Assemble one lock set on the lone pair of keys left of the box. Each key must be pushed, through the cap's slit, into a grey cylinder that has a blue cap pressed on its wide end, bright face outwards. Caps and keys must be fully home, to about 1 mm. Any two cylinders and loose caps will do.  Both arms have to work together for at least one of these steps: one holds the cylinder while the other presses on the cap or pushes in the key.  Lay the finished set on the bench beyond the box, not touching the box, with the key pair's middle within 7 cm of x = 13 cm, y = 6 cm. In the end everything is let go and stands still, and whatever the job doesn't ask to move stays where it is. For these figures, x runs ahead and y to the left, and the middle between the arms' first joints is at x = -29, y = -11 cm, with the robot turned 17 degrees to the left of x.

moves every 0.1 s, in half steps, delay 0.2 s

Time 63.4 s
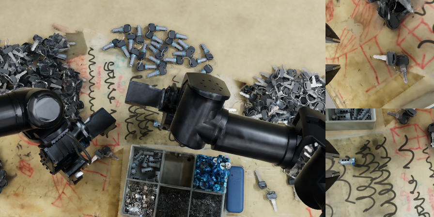C575 R502755312480598504520500598022e572687269 L441753277483597481573500431035e394657269

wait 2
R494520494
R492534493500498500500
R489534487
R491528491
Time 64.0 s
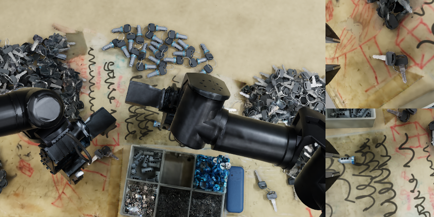C575 R502757312480598504520500598022e572687269 L441753277483597481573500431035e394657269

R492526495
R492524497
R492520497e492498504
R492516497e494496504
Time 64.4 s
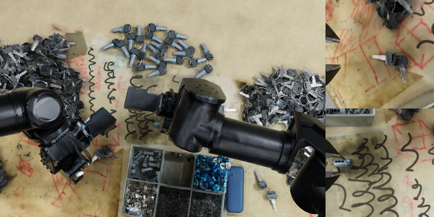C575 R501763311480598504520500598022e571690268 L441753277483597481573500431035e394657269

R498506502
R494506500
R494512500
R494514498
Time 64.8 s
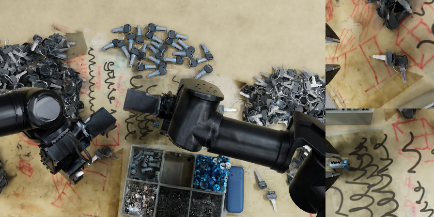C575 R500765311480598504520500598022e570690268 L441753277483597481573500431035e394657269

R496510496
R496504496
R496502496498498500478
R496502496498498500478
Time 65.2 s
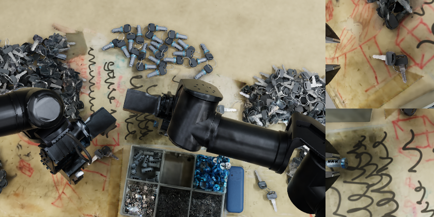C575 R500767311480598504520500598022e569690268 L441753277483597481573500431035e394657269

R496502494498498500489
R498502494500498500489
R498502496500500500489
R498502496
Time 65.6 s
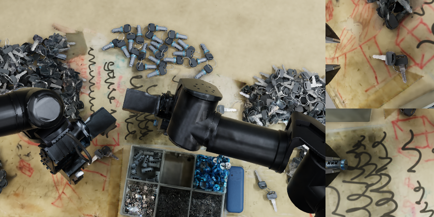C575 R499767312480598504519500598012e569690268 L441753277483597481573500431035e394657269

R500502496
R500502496
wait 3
R504486498
R506470498
R512444503 L511502509500502500500
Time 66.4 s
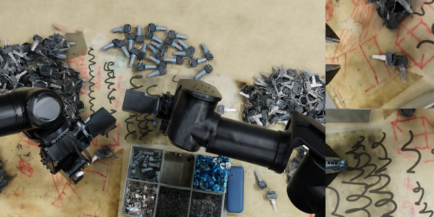C575 R499767311480598503519501598012e570689268 L441753277483597481573500431035e395657269

R515424509 L521502519500504502500
R513428513 L521500519
R516438497492508506490 L526500524500506500500
R521446479481516513490 L532502532502508500500
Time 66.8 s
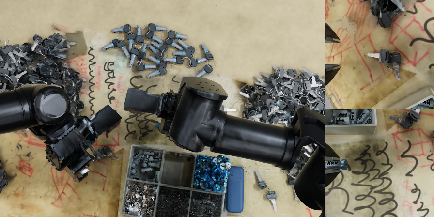C575 R501757309480598502519502598012e573687269 L444753279482597481572499431035e398658272

R520456475477522515490 L538502538502510502500
R520466469475524516490e538488496 L536500536500510502500
R520468473477522515490 L521500523
R527466484477524515490 L505498510
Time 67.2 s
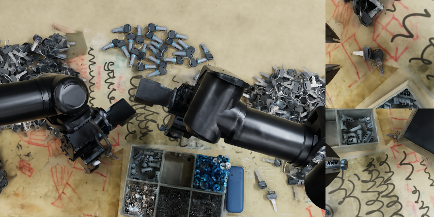C575 R504748302471595489528520594012e578686269 L451754284481596482568500427035e405658277

R525466480477524515490 L496498502
R525470476477524513490 L496500502
R524472474475524514490 L498500502e502484504
R524474474475524514490 Le502484504
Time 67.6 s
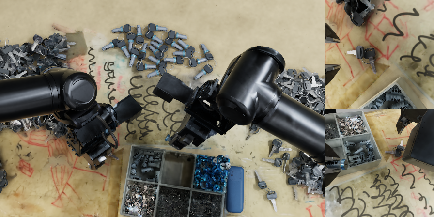C575 R507742294457587477538541583012e586684266 L453754286481597482567500426035e409658279

R524476472475524514490 L496496504
R524476470473522514490
R526476470473522514490e554486471
R524476470475524514490e562476470
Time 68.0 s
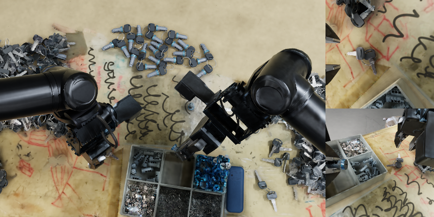C575 R510735286444576468544561566012e594685261 L453754287480596483567500426035e409657279

R525492488488514503490
R519492487490510503490
R511482479485512509490
R517488481484514507490e541474477
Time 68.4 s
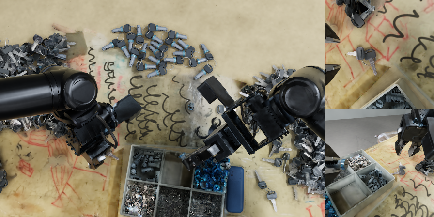C575 R513731281433565464546574549012e602683256 L453754287480596483567500426035e409657279

R511494491492508504490e531468490 Le502488504
R516494495496506500490 Le504488504
R510488495494506502490
R511490491494506504490
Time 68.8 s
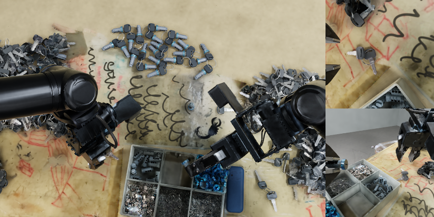C575 R515729277427558463545581538012e608680253 L453754287481597482567500426035e409656280

R507492490494506504490
R507492492492508503490e519482489
R508490494492508503490e519480491
R510494495
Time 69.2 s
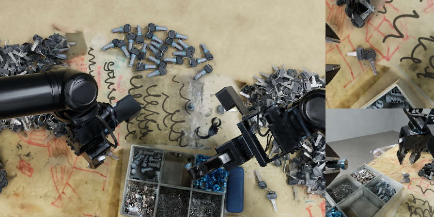C575 R516727274424553464544584531012e611679250 L453754287480597483567500426035e410655280

R506496502
R502496504
R502496504
R502496504
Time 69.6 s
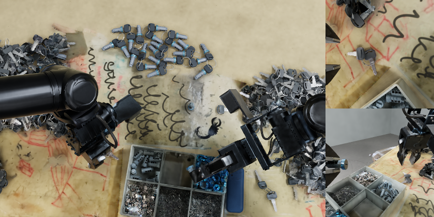C575 R517726273422552464544585527012e613677249 L453754287480597483567500426035e410655280

R502496504
R502498504
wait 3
L513514509
L523528521500498500500
L517522513
L506524506
